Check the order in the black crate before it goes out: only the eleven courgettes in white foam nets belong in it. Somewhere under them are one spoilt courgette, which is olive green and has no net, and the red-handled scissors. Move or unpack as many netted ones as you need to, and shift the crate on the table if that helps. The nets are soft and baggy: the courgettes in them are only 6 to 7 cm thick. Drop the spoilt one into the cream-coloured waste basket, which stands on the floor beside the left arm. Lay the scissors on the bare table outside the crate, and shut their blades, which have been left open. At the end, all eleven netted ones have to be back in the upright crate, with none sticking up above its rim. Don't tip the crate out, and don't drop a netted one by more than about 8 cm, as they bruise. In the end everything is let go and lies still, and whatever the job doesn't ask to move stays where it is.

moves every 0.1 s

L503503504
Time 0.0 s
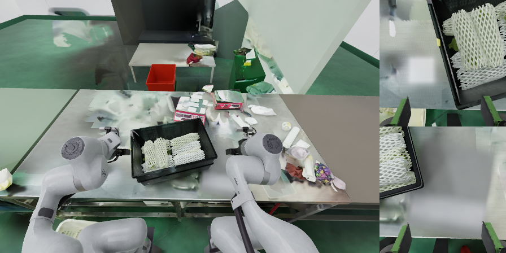C548 R572679368497588547600501504088e564632219 L415676364497587550600501504088e438634215

L506506507498500500500
L515514517496499500500
L523521527494498500500
L536531541491497499500
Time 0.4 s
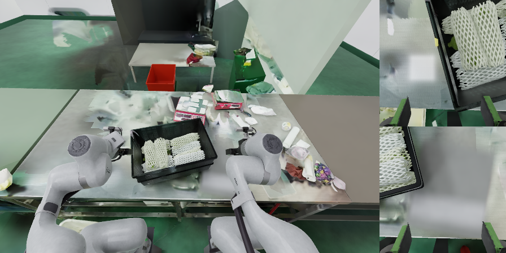C548 R572679368497588547600501504088e564632219 L417680367496588547600502505088e438630219

L545540552488497498500
L552546562486496497500
L556548569484496497500
L558550573484496497500
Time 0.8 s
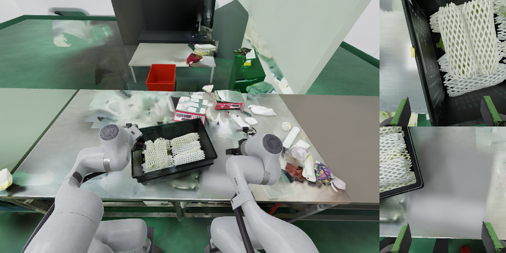C548 R572679368497588547600501504088e564632219 L430693381496593536600502508088e437615240

L560551575483496497500
L559550573484496497500
L557548571485495497500
L547541563487496497500
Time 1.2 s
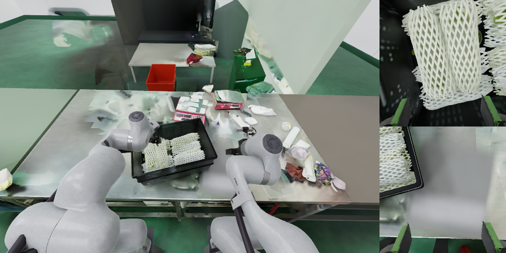C548 R572679368497588547600501504088e564632219 L446708400498598521599500511088e436607273

L538534555489496499500
L525522541492497500500
L517513529494497501500
L509503517497498501500
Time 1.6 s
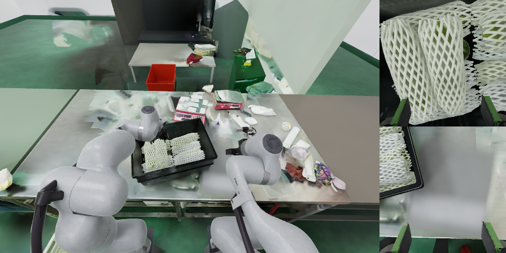C548 R572679368497588546600501504088e564632219 L454718412500599513599498513088e435608294

L504497508
L501494503
L500493501
L500494501
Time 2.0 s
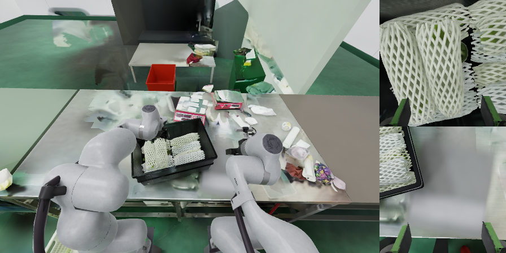C548 R572679368497588546600501504088e564632219 L455718413500599512599498513088e435609296

L500494500
L500495500
L500497500
hold
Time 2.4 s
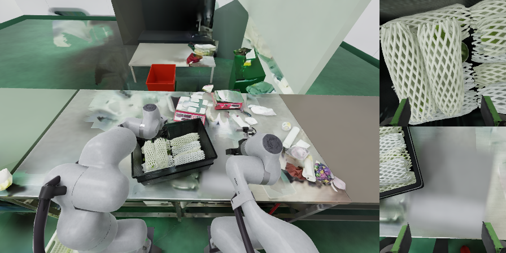C548 R572679368497588546600501504088e564632219 L455717413499599512599499514088e435609296

hold
hold
hold
L502505497500499501500
L503509494501498501500
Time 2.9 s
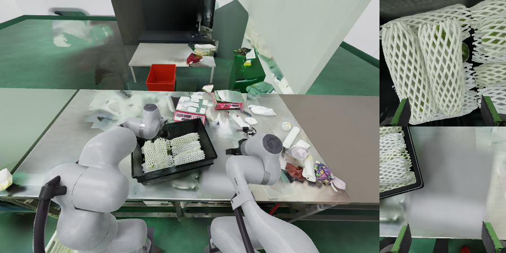C548 R572679368497588546600501504088e564632219 L455717413498599512599500515088e435609296

L506523490503496502500
L508536486504495503500
L509552486505494503500
L510564486505494503500
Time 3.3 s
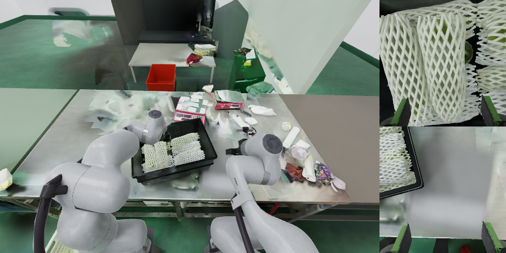C548 R572679368497588546600501504088e564632219 L456725410492599515598504520088e436609297

L507569492504495502500
L505570497503496500500
L503563503
L500555508
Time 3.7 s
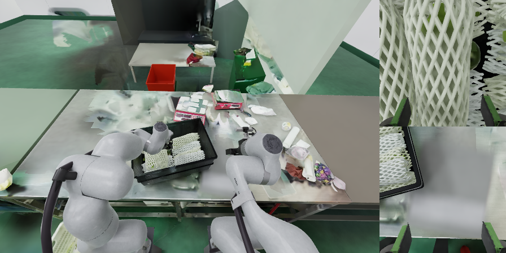C548 R572679368497588546600501504088e564632219 L458743408489598517597506525088e436612305

L499542508
L499531508
L501520508
L502513508
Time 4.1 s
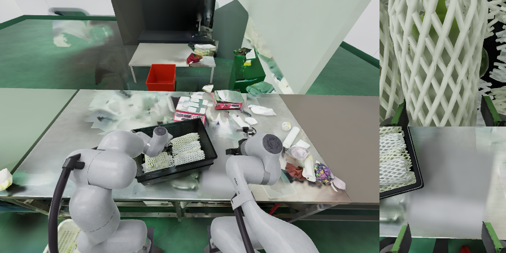C548 R572679368497588546600501504088e564632219 L457752409490598517597506525088e435615313

L502509506501501499460
L501507505501501499460
L501506504501500499460
L503505504501500499460
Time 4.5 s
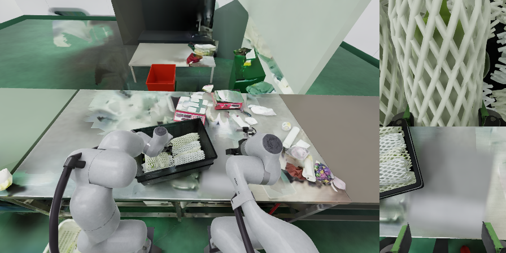C548 R572679368497588546600501504088e564632219 L456753409490598517597506525070e435615313

L503505504501500499460
L503505504501500499460
L503505504
L503505504
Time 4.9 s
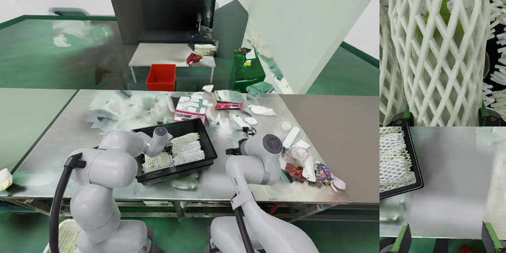C548 R572679368497588546600501504088e564632219 L456753410489598517597506525070e435615314

L503505503
L503505503
L503501502
L503497502
L503486502
L503475502
L502460502
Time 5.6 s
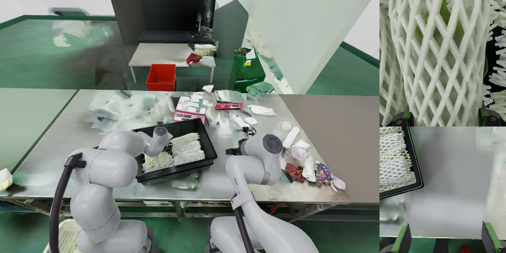C548 R572679368497588546600501504088e564632219 L457752411490598518597505525070e435615313

L502446500
L499438497
L497435494
L496444491
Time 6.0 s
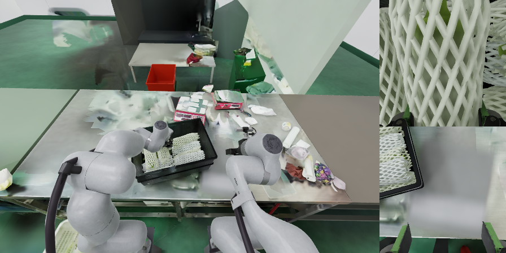C548 R572679368497588546600501504088e564632219 L458741413490598518596505526070e436613308

L496456489
L496469489
L497479490
L497484490
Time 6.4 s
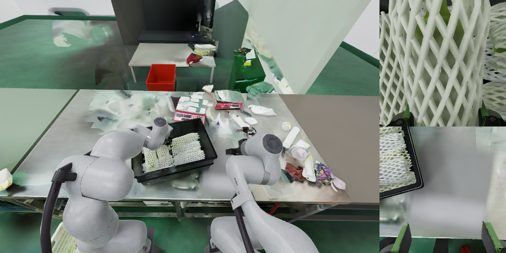C548 R572679368497588546600501504088e564632219 L458735413489598519596505526070e436611304

L497485490
L497485490
L498485490
L497485492
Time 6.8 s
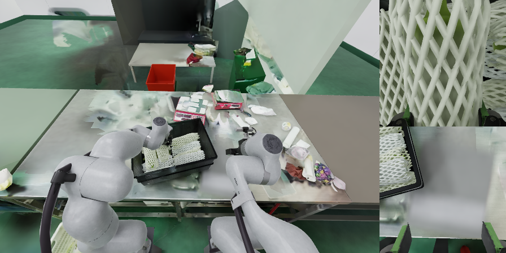C548 R572679368497588546600501504088e564632219 L458734412490598517597505525070e436611303

L497487493
L497492495
L498498496
L500502498
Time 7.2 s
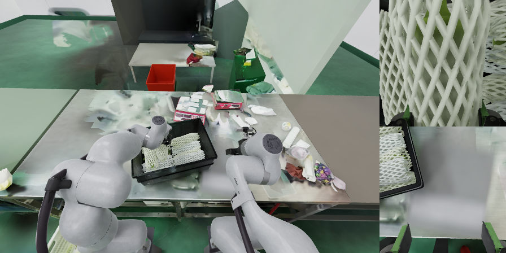C548 R572679368497588546600501504088e564632219 L457731411490598518597505525070e436610299

L501504500
L502503502
L502502503
L502502504
L502502504
L502502504
L502502504
L502502504
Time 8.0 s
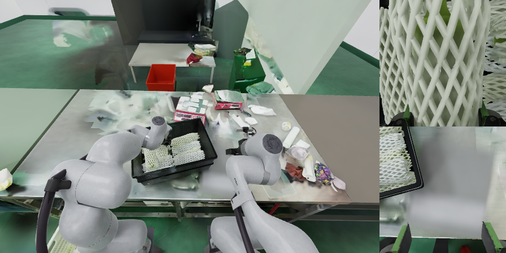C548 R572679368497588546600501504088e564632219 L457731410490598518597505525070e436609299

L502502503
L501501503
L501500503
L500499502
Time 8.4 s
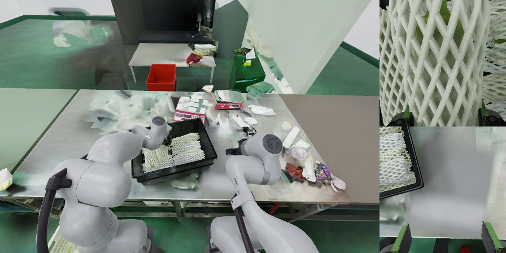C548 R572679368497588546600501504088e564632219 L457732410490598518597505525070e436610300

hold
hold
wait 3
L499500498499497500490
L499500496499495501490
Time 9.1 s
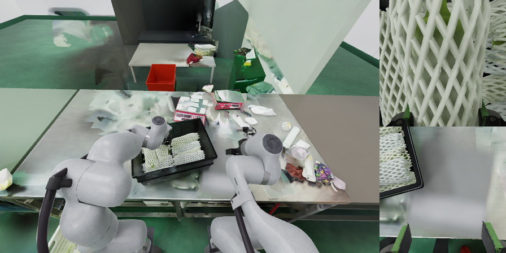C548 R572679368497588546600501504088e564632219 L457731411491598518597505525070e436610300

L498500491496487501490
L497500487494480502490
L497499481492471503490
L499499477490464503490
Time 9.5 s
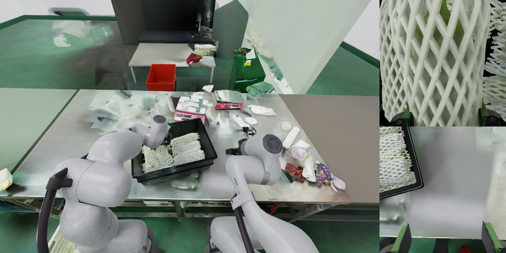C548 R572679368497588546600501504088e564632219 L455732407486599510590508544070e436610300

L499499474488458504490
L499500472487454504490
L499500472487453504490
L498501472487452504490
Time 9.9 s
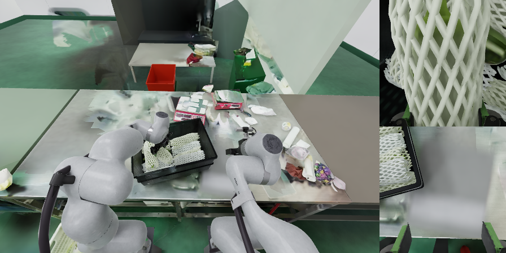C548 R572679368497588546600501504088e564632219 L455731398484598490561518577070e437611302

L497501472486451504490
L496501471486451505490
L495503471486452505490
L496506470486453505490
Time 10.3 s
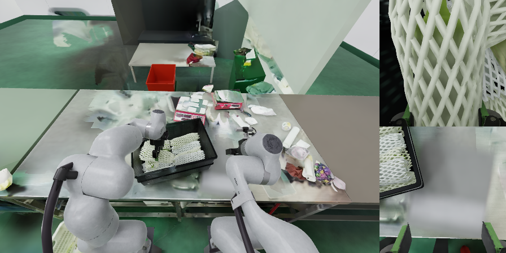C548 R572679368497588546600501504088e564632219 L455732390492595471518530594070e436612305

L497514470487458505490
L497521470488462505490
L498530472490470504490
L498536471491477503490
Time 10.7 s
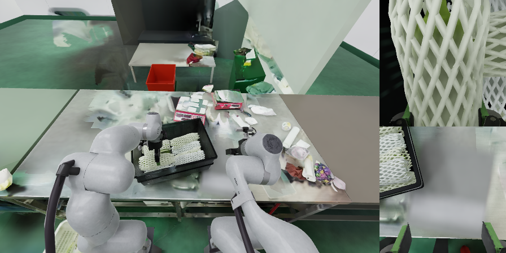C548 R572679368497588546600501504088e564632219 L455737383503591460484540590070e435613309

L499539475494485503490
L499540479496491502490
L499533484498494502490
L499529489500496502490
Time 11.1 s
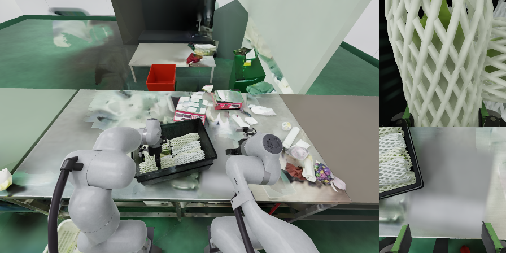C548 R572679368497588546600501504088e564632219 L455745378506590456476544586070e434614312

L498525492500497502490
L498523493
L498521495500499501514
L498519495500499501509
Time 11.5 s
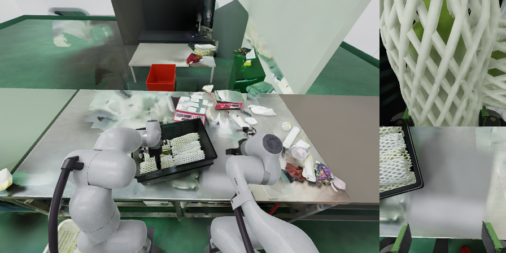C548 R572679368497588546600501504088e564632219 L456747377506590456475544586072e434615312

L498518496500499501509
L498516495
L497514494
L497512495
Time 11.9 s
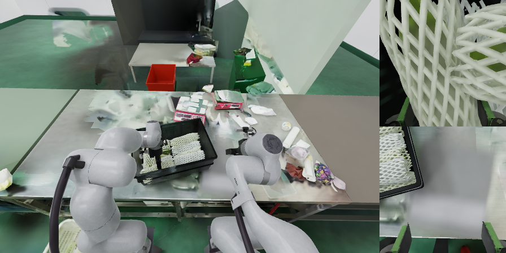C548 R572679368497588546600501504088e564632219 L456750378506590457474543586079e434615314

L497509493
L497506494
L498502495
L498500497
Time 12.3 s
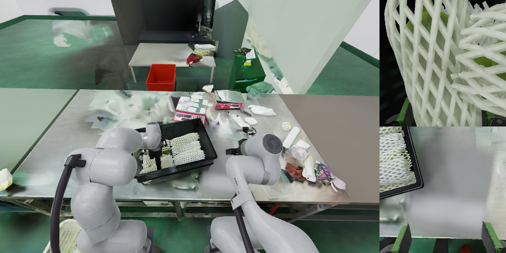C548 R572679368497588546600501504088e564632219 L455752377506589456474544586079e434616315

L499498498
L499493501
L499488504
L497477511501503501500
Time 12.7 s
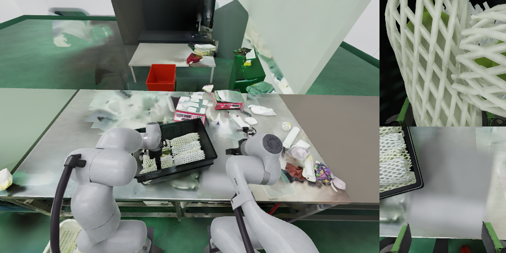C548 R572679368497588546600501504088e564632219 L455752377506590456474544586079e434616314

L495465517502506500500
L491454524504514499500
L488447529506522497500
L484449531508532495500
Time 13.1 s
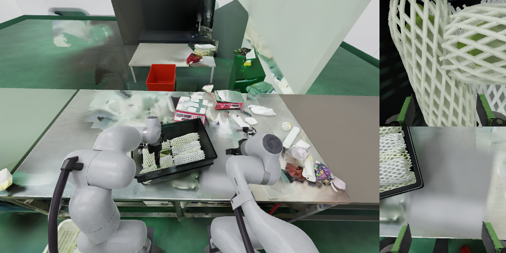C548 R572679368497588546600501504088e564632219 L454742384502592460485540590079e434614311

L481453530509538494500
L479461528510544493500
L478468525510547492500
L477473525511549492506
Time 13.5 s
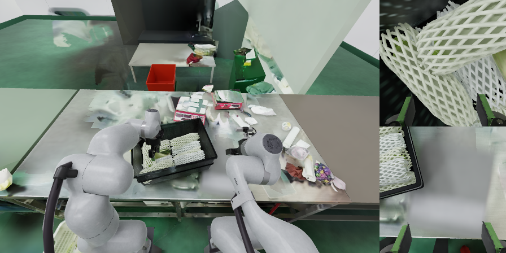C548 R572679368497588546600501504088e564632219 L449731392494596471527529592079e434612306

L476476525512549492506
L475478524513550492507
L475478521513550492500
L475478519513548493500
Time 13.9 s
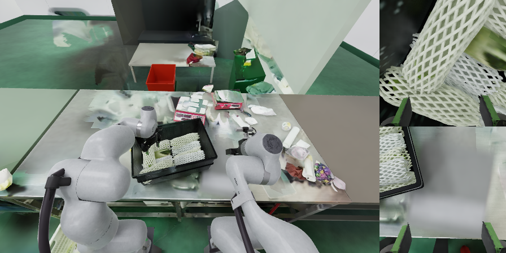C548 R572679368497588546600501504088e564632219 L443726401494599488570513570086e434610301

L476478517513546494500
L479480514511540495500
L484483511509535495500
L489486507506526496500
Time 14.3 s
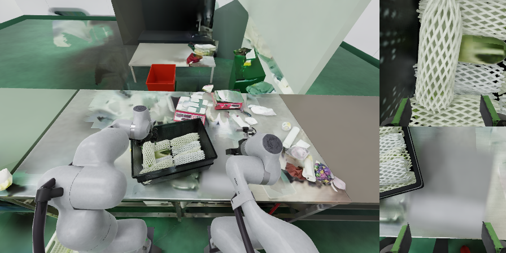C548 R572679368497588546600501504088e564632219 L437721406495600501592504538086e433608296

L494490504505519496500
L497493501503511497500
L499494499502506497500
L500495498501504498500
